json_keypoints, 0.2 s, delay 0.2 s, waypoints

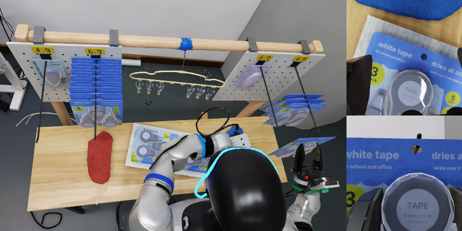R 191 -337 322, 85 5 52, 7 -100 -1, 47. L 241 -165 111, 20 -44 -87, -96 -27 -9, 64. Camera -5 194 939, 41 -19 -89, -4 -98 19
{"right": {"points": [89.3, -343.3, 259.5, 189.2, -303.6, 322.3, 193.7, -370.3, 321.8]}, "left": {"points": [217.2, -112.2, 215.4, 201.3, -176.6, 107.0, 281.6, -154.1, 114.2]}}

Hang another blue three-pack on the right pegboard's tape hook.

{"right": {"points": [91.0, -348.0, 261.0, 193.4, -318.3, 321.1, 195.8, -365.8, 321.6]}, "left": {"points": [243.9, -92.0, 200.8, 204.3, -150.9, 95.4, 287.9, -152.1, 97.8]}}
